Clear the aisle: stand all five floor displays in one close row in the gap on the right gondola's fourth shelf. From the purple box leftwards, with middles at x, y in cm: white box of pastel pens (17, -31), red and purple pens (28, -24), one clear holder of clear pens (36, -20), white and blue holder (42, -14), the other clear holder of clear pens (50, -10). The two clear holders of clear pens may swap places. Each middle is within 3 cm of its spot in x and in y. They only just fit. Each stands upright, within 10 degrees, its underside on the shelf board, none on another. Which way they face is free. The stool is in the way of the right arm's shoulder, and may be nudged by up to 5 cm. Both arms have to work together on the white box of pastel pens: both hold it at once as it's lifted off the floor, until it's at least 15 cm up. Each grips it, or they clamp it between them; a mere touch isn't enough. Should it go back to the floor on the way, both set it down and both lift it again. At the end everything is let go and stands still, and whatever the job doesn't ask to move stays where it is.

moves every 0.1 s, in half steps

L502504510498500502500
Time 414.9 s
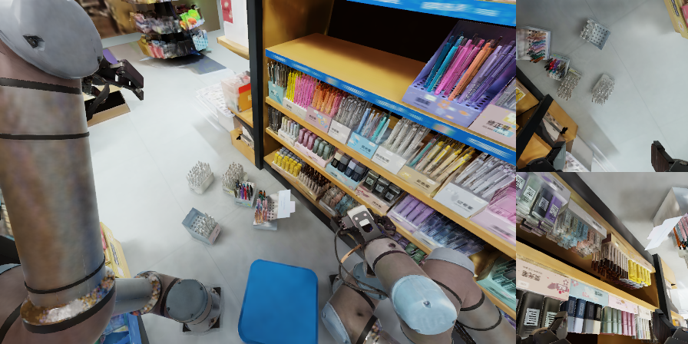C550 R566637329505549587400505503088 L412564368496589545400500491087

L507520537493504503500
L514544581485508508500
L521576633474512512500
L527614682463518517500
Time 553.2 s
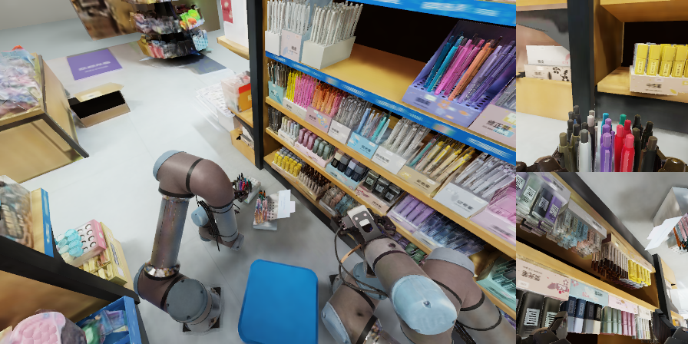C550 R566637329505549587400505503088 L474713414554530578582500443079

L512412500
L521368497500502500490
L527338498500504498490
L533324495500508498490
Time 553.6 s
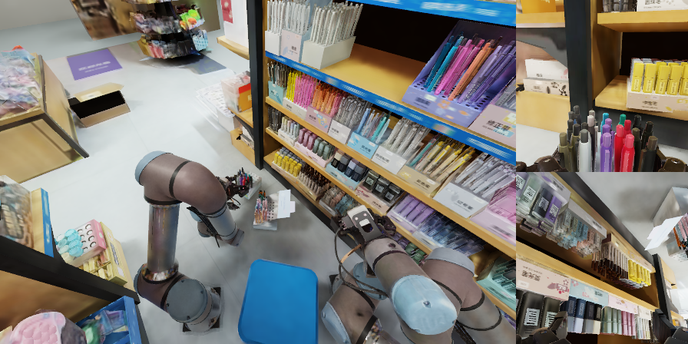C550 R566637329505549587400505503088 L476700414555531578582500442079

L527362496500506498490
L531360495500508498490
L535354497502512498490
L541338496502514498490
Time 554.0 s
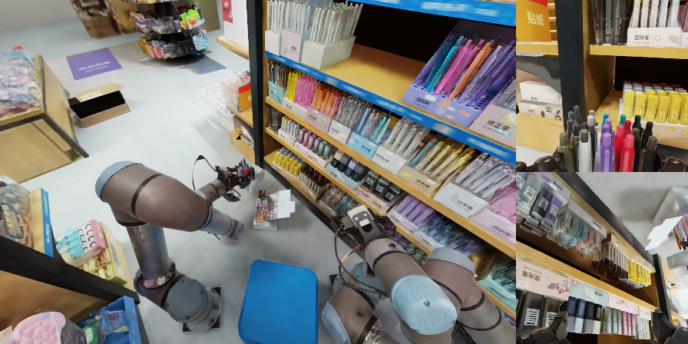C550 R566637329505549587400505503088 L479683413557531576580500440079

L545326497502520498490
L535362495502516498490
L537358495502518498490
L535352493502520498490
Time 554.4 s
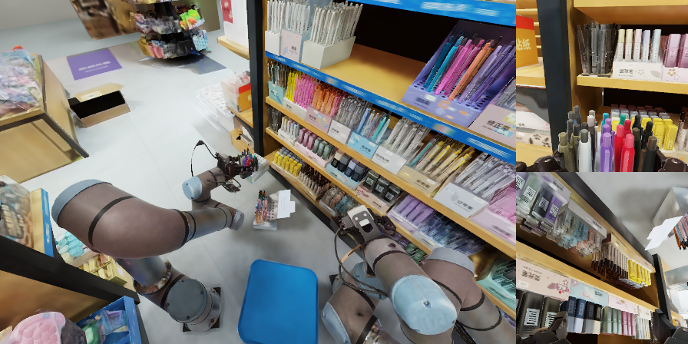C550 R566637329505549587400505503088 L483667413562530572576500435079

L542336492502526498490
L544324488502530498490
L534360489502524498490
L532356487502526498490
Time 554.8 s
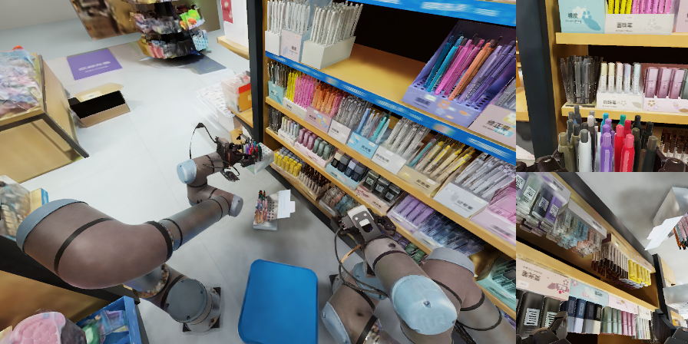C550 R566637329505549587400505503088 L489647412570529565568500427079

L533352485502528498490
L537336481503532496490
L538322475503534496490
L530360478502528498490
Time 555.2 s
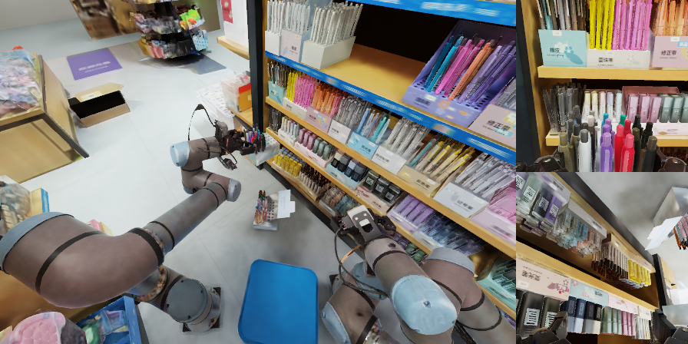C550 R566637329505549587400505503088 L493629410578528556558500419079

L530356474502528498490
L531352470502528498490
L533338467502530498490
L538326459502530498490
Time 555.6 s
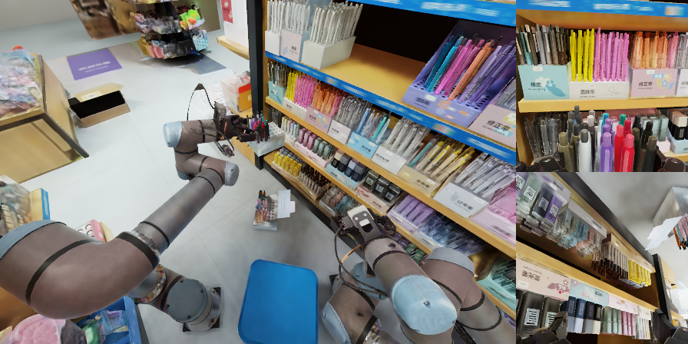C550 R566637329505549587400505503088 L497612407584527546548500412079

L529362466500524498490
L532360462500522498490
L534356459500518498490
L541344454500518498490
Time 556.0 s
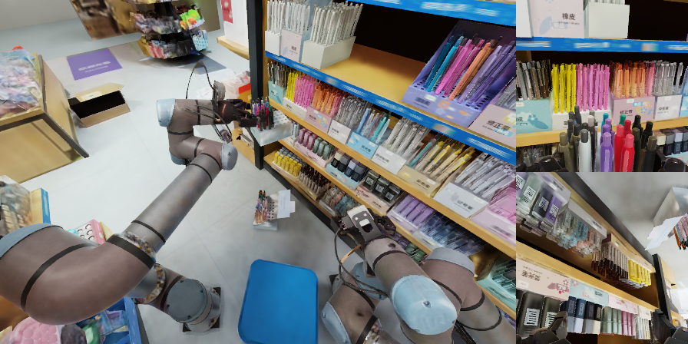C550 R566637329505549587400505503088 L501595403588527538540499408079

L550334447502514498490
L541368458502510500490
L545366454
L551366455500498500490
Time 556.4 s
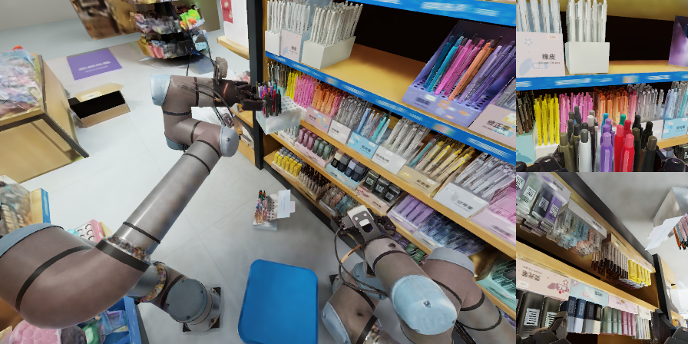C550 R566637329505549587400505503088 L506578398590527534536500407079

L562354449500494500490
L575346446500486498490
L561380457500488498490
L565378455500484498490
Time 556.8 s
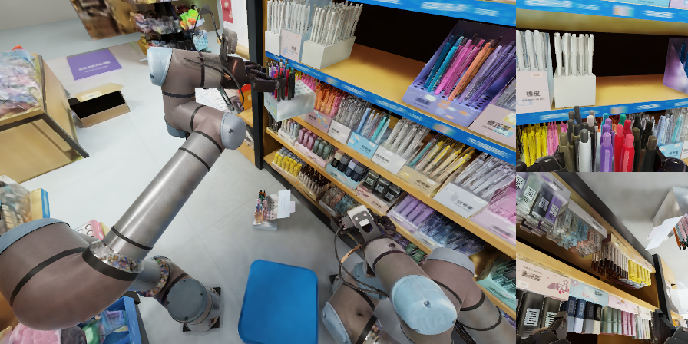C550 R566637329505549587400505503088 L514562392589527538539500408079

L574378454500476498490
L586368452500470500490
L600362450500460500490
L579392459500466500490
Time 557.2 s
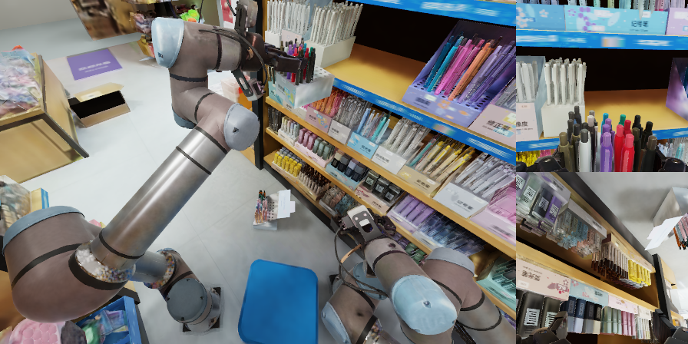C550 R566637329505549587400505503088 L525547388583527548550500413079

L583392460500462498490
L557422470502472498490
L540444478502480498490
L524468487500488498490
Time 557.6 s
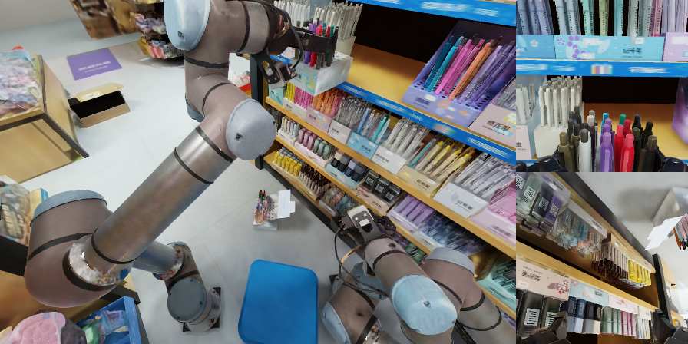C550 R566637329505549587400505503088 L533538384577527558560500420079

L511482492
L505490495
L502494498
L500496498
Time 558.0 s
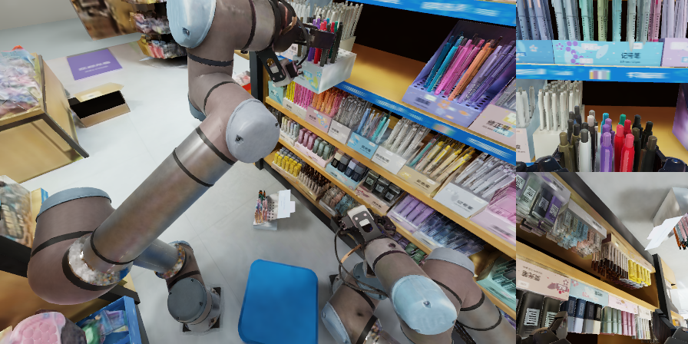C550 R566637329505549587400505503088 L534536383576527560562500422079

hold
hold
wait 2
L505500505500502502490
L512498512497500506490
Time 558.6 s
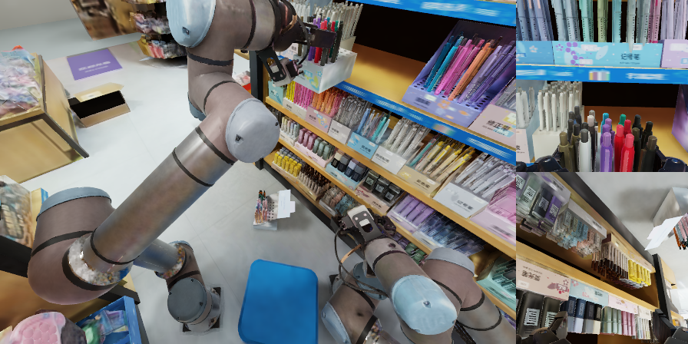C550 R566637329505549587400505503088 L534536383576527559562499421079

L521498519
L529500525
L534502527
L536502530
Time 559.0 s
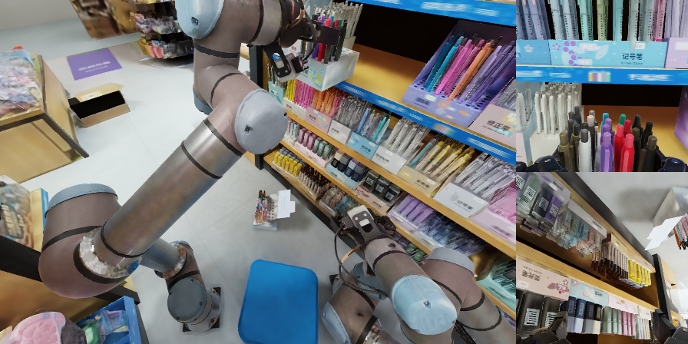C550 R566637329505549587400505503088 L536535385575529559562500421079

L538502530
L540502530
L540502530
L531502525
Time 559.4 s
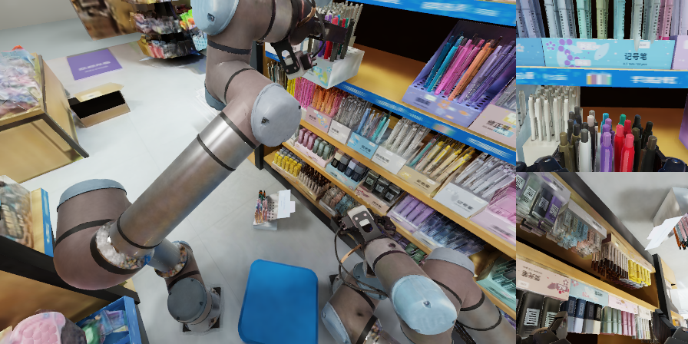C550 R566637329505549587400505503088 L541536389575529559562500422079

L531502525
L531502525
L534502527
L536502530
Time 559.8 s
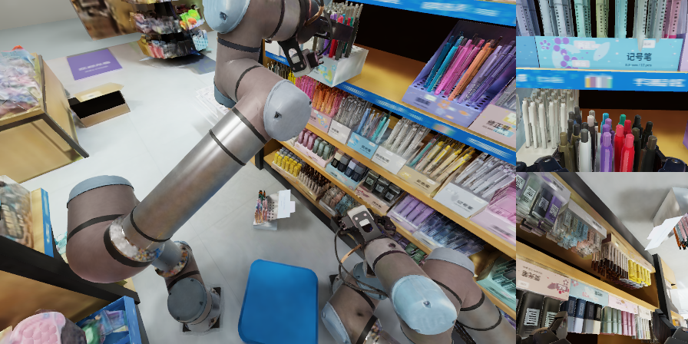C550 R566637329505549587400505503088 L545536392575529559562500422079

L538502530
L540502530
L540502530
L531502525
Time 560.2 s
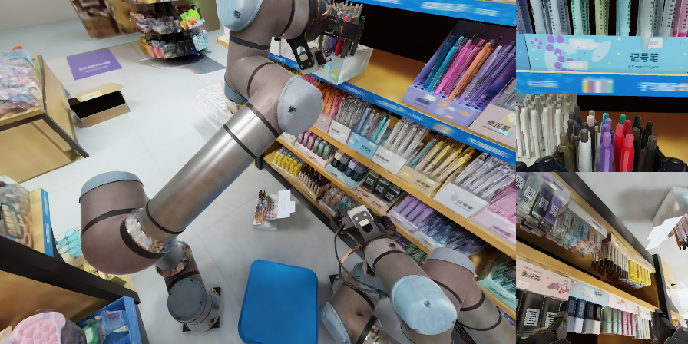C550 R566637329505549587400505503088 L550536396575529559562500422079

L531502525
L531502525
L534502527
L536502530
